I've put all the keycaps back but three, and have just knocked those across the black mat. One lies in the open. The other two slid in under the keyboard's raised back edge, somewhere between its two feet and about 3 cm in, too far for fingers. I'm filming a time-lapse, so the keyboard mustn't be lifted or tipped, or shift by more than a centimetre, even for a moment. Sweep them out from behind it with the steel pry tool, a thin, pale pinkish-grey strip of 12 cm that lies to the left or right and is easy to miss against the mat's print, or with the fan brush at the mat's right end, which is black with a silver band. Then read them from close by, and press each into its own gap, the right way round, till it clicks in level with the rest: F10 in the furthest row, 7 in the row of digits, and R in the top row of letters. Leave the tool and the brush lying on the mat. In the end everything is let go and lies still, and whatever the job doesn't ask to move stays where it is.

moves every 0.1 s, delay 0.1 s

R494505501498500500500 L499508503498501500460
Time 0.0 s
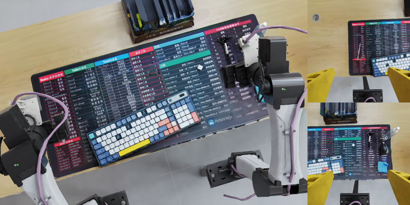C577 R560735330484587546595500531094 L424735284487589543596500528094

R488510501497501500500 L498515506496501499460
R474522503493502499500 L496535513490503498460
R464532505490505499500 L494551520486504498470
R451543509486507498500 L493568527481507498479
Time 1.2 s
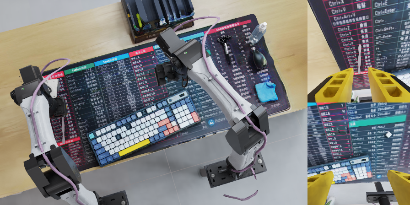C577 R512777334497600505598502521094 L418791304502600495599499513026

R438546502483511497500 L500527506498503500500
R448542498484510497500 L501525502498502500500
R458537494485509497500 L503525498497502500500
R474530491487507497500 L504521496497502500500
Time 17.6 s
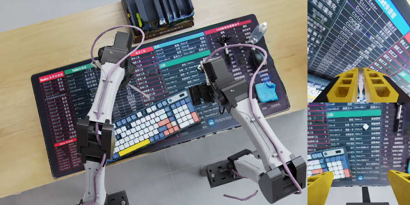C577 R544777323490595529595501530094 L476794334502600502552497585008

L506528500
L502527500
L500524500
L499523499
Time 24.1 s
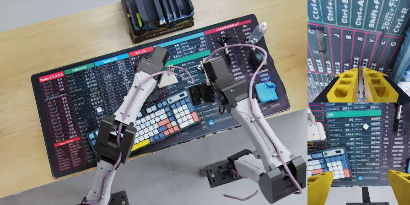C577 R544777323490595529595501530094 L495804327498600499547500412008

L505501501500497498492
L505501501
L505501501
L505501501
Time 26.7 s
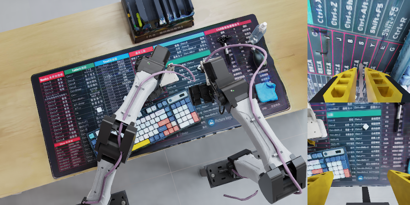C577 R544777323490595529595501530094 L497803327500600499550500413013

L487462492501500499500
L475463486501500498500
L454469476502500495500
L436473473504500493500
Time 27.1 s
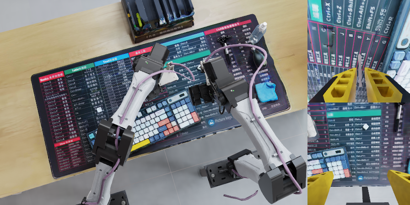C577 R544777323490595529595501530094 L493795324501600499549499413013

L424478473507500491500
L424480477510502489500
L435483481511504489500
L444485484511506490500
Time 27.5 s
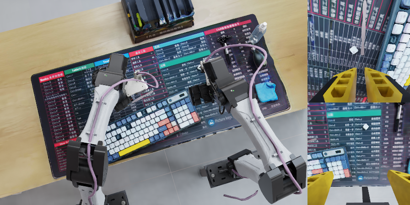C577 R544777323490595529595501530094 L466790313510600502554497416013

L463489489509507492500
L476491492507507494500
L490493496505506496500
L498494497504505497500
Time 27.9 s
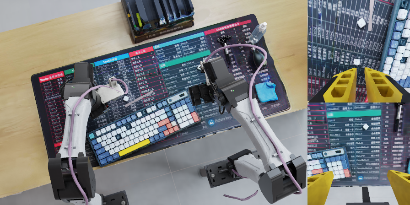C577 R544777323490595529595501530094 L454788310515599507552498415013

L501494497503503498500
L502494497503502498500
L501494497502502499500
L501494497
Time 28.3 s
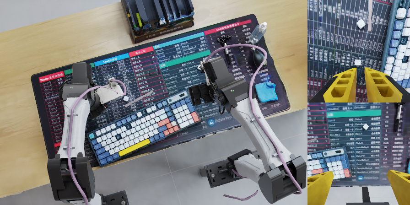C577 R544777323490595529595501530094 L454789310517598508550499413013

L501494498
L500497498
L500500498
L500501498
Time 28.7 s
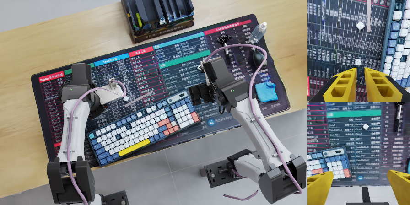C577 R544777323490595529595501530094 L455787310517598510548500412013

L499501498
hold
hold
L498505499498501503517
L497510500497503506517
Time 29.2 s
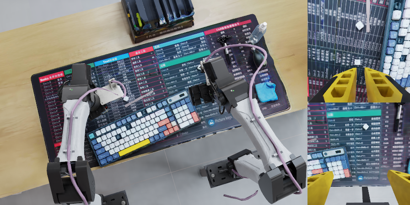C577 R544777323490595529595501530094 L455787310517598510548500412021

L491522499495506511509
L485534499492508516500
L485538499491508517500
L487536500491507515500
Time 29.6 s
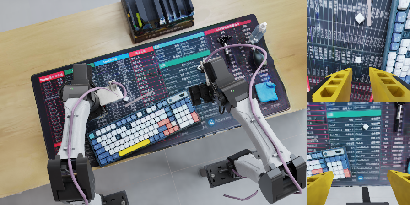C577 R544777323490595529595501530094 L452792309509600504544499410030

L490525502495505511500
L493518503498503508500
L496513503499502506500
L498512502499502505500
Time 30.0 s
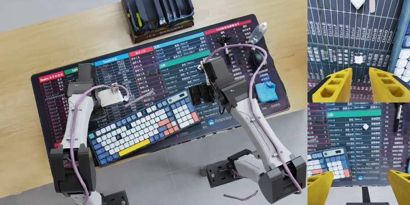C577 R544777323490595529595501530094 L449797309502600500542499409030

L499510503498502504500
L499510502498502503500
L499509502498502503500
L500509502498501503500
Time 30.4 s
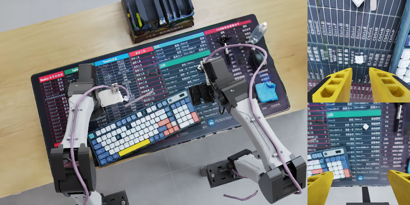C577 R544777323490595529595501530094 L449797309501600500541500409030

L500507502499501503500
L500504502
L499500502
hold
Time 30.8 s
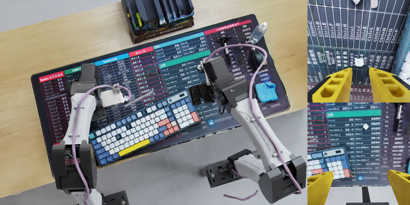C577 R544777323490595529595501530094 L449799309499600499540500408030

hold
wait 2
L500502500
L500503500
L500507500
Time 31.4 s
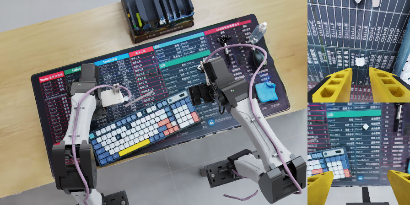C577 R544777323490595529595501530094 L449799310498600500540500408030

L500510499500499499500
L500513498
L500513498
L500510499
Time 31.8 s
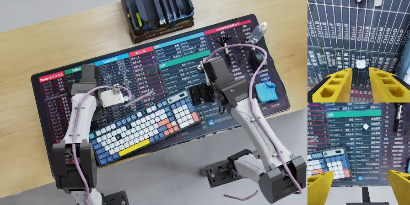C577 R544777323490595529595501530094 L449801310498600500540501408030

L501508499
L501506499
L500505498
L500504498
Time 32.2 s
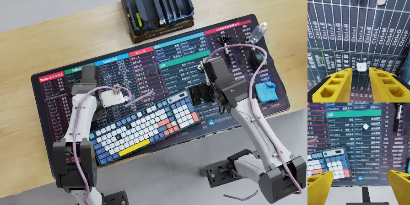C577 R544777323490595529595501530094 L449803310498600501540502408030

L501504497
L501504497
L500504497
L501503497
L501502498
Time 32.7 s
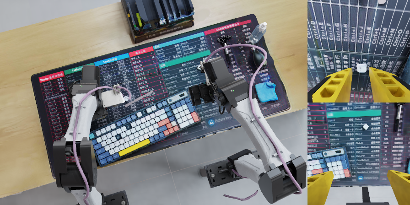C577 R544777323490595529595501530094 L449803310498600500540501408030

hold
hold
hold
L500501500
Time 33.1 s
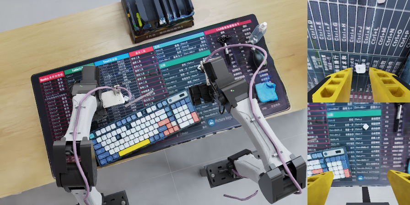C577 R544777323490595529595501530094 L449804310499600500540500409030

hold
hold
hold
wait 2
L500501499499500500482
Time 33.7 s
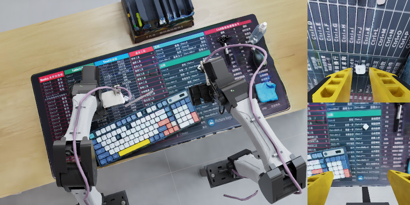C577 R544777323490595529595501530094 L450804310499600500540500409030

L500501499499500500482
L500500500499500500491
hold
hold
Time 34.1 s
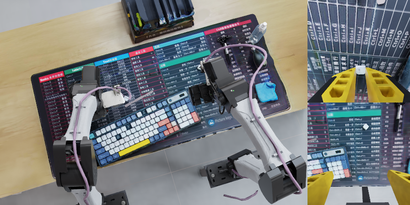C577 R544777323490595529595501530094 L450804310499600499540500409016

hold
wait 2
L500494500
L500488500501500500500
L500475500
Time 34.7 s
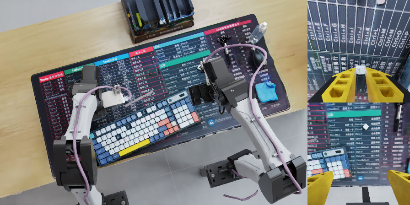C577 R544777323490595529595501530094 L450804309499600498540499409016

L500464501
L506459499504492500500
L511458495505484500500
L520466487506467499500
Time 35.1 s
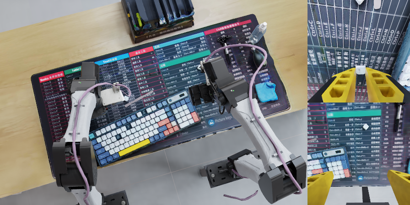C577 R544777323490595529595501530094 L450797309499600497546498411016

L529474484507455499500
L536484480508442498500
L538490478509433498500
L538491481511426497500
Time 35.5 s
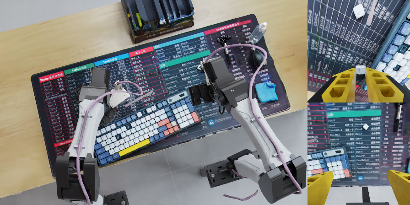C577 R544777323490595529595501530094 L462793301500600499580500440016

L537490485513423496500
L533489489514426496500
L529490492514430496500
L520492497513443497500
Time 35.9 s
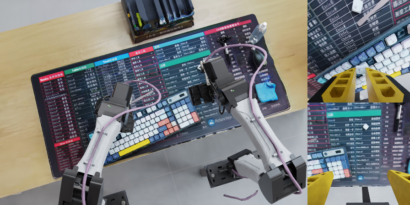C577 R544777323490595529595501530094 L476793293500600504600500502016

L513495500512454498500
L505498504510468499500
L501500506509479500500
L498499507509488501500
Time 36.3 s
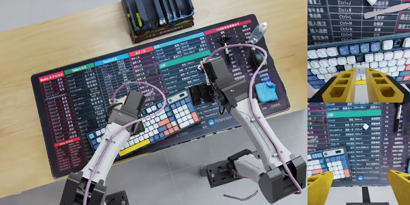C577 R544777323490595529595501530094 L480795291500600508593498538016

L497499507508494501500
L497497507507497502500
L497494507507498502500
L497493507507499502500
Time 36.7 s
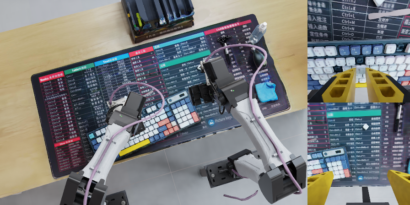C577 R544777323490595529595501530094 L481796291500600509591497542016

L497494506507499502500
L497494505506499502500
L497494505506499503500
L497493504505500502500
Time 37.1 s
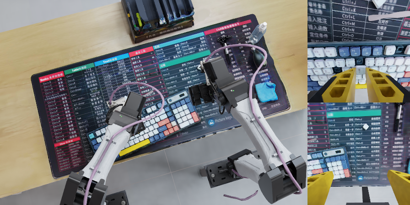C577 R544777323490595529595501530094 L480796292499599511590497543016

L498494504505500501500
L499496502
hold
hold
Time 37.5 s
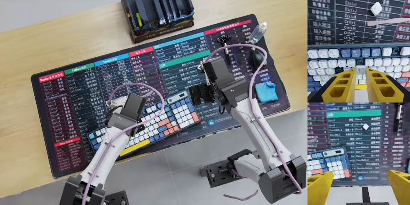C577 R544777323490595529595501530094 L480794293498599515590496543016

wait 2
L500502499
L500502500498500500500
L500504500
L500506500497501500500
L500508500496501500500
L500510500495501501500
L500511501495500501500
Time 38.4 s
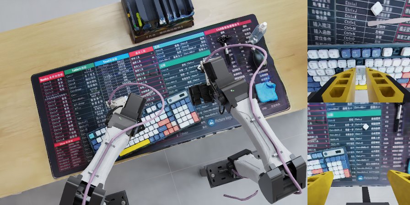C577 R544777323490595529595501530094 L480795293497599514590496543016

L500510502495500501500
L500509503496500500500
L501508504496501500500
L501507503496501500500
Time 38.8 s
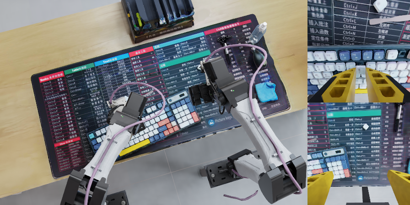C577 R544777323490595529595501530094 L480798293496599512590498543016

L501507502496501500500
L500505501496501500500
L500504501497500500500
L501504501497500499500
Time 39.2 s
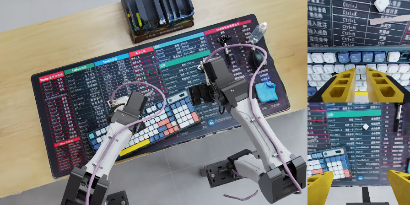C577 R544777323490595529595501530094 L480799293495599511590500543016

L501504501497500499500
L501504501497501499500
L501503501497501499500
L502503500
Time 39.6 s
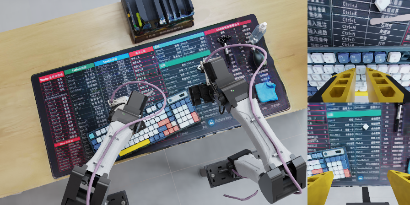C577 R544777323490595529595501530094 L480799293494599509591501542016

L501503499
L501503499
L501503499
L501502499
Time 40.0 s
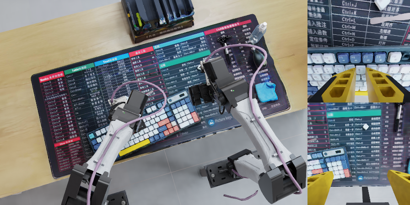C577 R544777323490595529595501530094 L480799293495600508591501542016

L501502499
L501502499
L501502499
L501502499
L501502500
L501502499
L501502499
L501498499501500500504
L501495499
L502492498503500499500
L501489498504500499500
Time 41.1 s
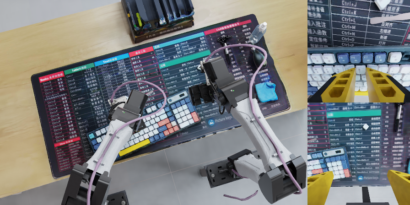C577 R544777323490595529595501530094 L480799293495600508591501542017

L501486498505500499500
L500482499507500499500
L498478504503496500500
L496474510498492501500
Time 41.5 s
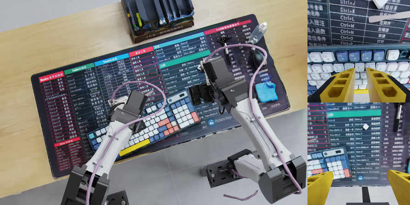C577 R544777323490595529595501530094 L480798293497600509591499542019

L495474521498484500500
L493480527497478500500
L487489531496468499500
L486491536495461498500
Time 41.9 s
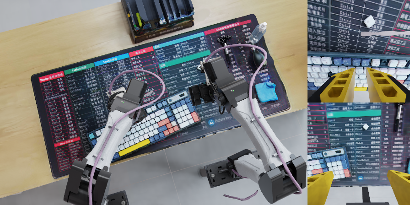C577 R544777323490595529595501530094 L481794303499600506583497556019

L487491541495457498500
L488491542495455498500
L490498529496464499500
L491505515496472500500
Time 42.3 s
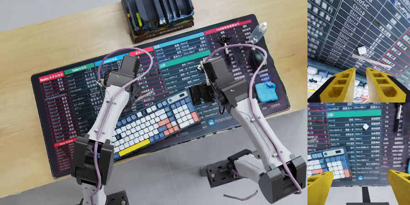C577 R544777323490595529595501530094 L479795321503600503554496584019

L493508500496482501500
L495507498498489502500
L495503499500494502500
L495502500501496503500
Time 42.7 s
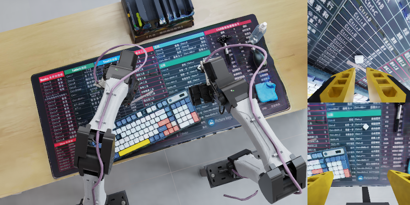C577 R544777323490595529595501530094 L479799321504600499544499590019

L494500499500497503500
L494499498500497503500
L494497497500497503500
L494496497500497503500
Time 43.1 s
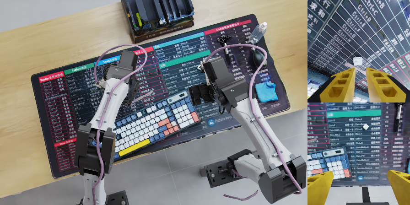C577 R544777323490595529595501530094 L479801322504600500543498590019

L493495497500497503500
L493495497500498503500
L494495497500498503500
L494495497500499503500
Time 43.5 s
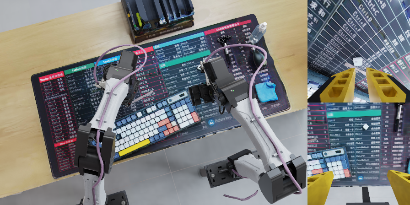C577 R544777323490595529595501530094 L479801321504600500541499591019

L495494498500499503500
L496494498
L498494499
L499495501
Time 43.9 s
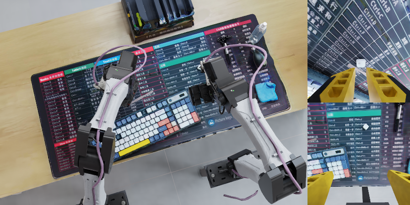C577 R544777323490595529595501530094 L477801320501600498541501591019

L500495502
L501495502
L501495502
L501496502
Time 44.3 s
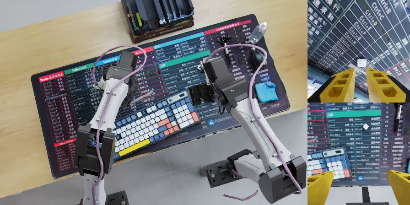C577 R544777323490595529595501530094 L477800320501600499541501591019

L501498502
hold
hold
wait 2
L500502501501500500511
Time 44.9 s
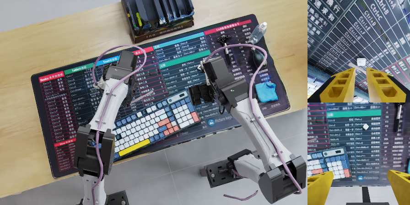C577 R544777323490595529595501530094 L477799321501600499541500591019

L499504500500500500511
L499508501500500500506
L499511501
L499513501
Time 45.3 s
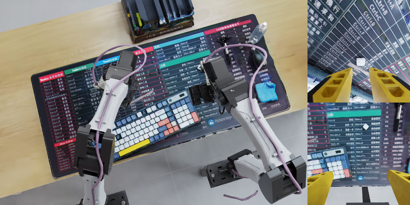C577 R544777323490595529595501530094 L477799321501600500540500591029

L499515500
L499516499
L499516498
L499515498
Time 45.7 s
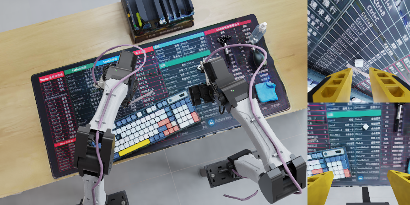C577 R544777323490595529595501530094 L477800322501600501540498591029

L498515497
L498514497
L498514497
L499513497
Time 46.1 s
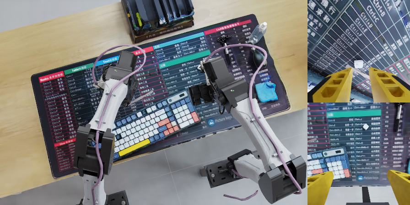C577 R544777323490595529595501530094 L477800322501600502540498592029

L499513497
L499512497
L499511497
L500508498
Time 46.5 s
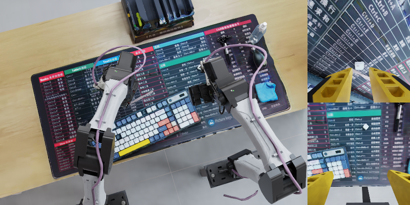C577 R544777323490595529595501530094 L477803321501600501540499592029

L500504499
hold
hold
hold
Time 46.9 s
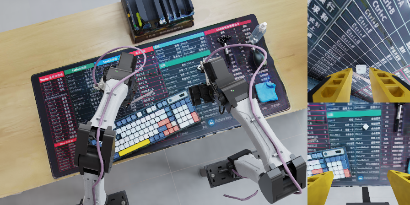C577 R544777323490595529595501530094 L477804321501600500540500592029

L500499501501500499483
L500499501501500499483
L500499500501500500490
hold
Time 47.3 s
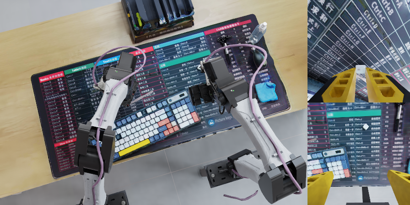C577 R544777323490595529595501530094 L477804321501600500540499592016

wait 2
L501499499500500500507
hold
L500495499
L500490498
L500478498
L500466498
L500457493501504500500
L501452489503508500500
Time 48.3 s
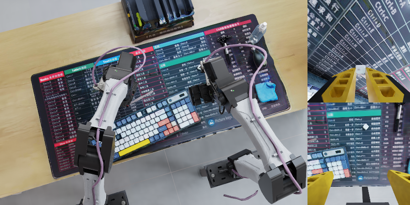C577 R544777323490595529595501530094 L477800320501600498540501591016

L498462469506518501500
L495475453507527502500
L492488436508537504500
L495491438512545505500
